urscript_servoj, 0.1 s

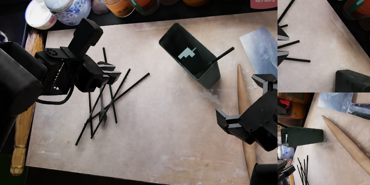R joints 39 -15 1 -148 -162 -47 -47, 281 -156 174, 54 54 -64, -71 70 -1, 81. L joints -7 32 -28 -125 14 88 -17, 364 164 91, 29 -24 -93, -67 -74 -2, 20. Camera 144 -195 735, 23 39 -89, 9 -92 -37
servoj([0.6779, -0.2654, 0.0121, -2.5768, -2.8353, -0.8152, -0.8159]) # right
rq_move(60) # right
servoj([-0.1185, 0.5578, -0.4968, -2.1829, 0.2386, 1.5378, -0.2975]) # left
rq_move(208) # left

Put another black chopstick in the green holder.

rq_move(59) # right
servoj([-0.3054, 0.5778, -0.5197, -1.9328, 0.9419, 1.5613, 0.3568]) # left
rq_move(206) # left
